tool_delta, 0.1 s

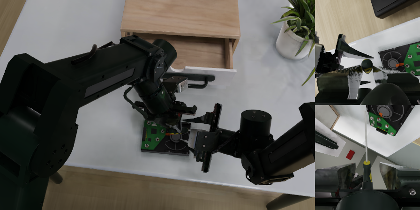R 77 663 255, -84 38 39, -19 48 -86, 49. L 51 630 247, 44 84 -31, -77 53 36, 19. Camera 817, 1 90 44, 100 -1 0

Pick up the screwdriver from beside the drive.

R496500500500498500501 L500500500500500500481
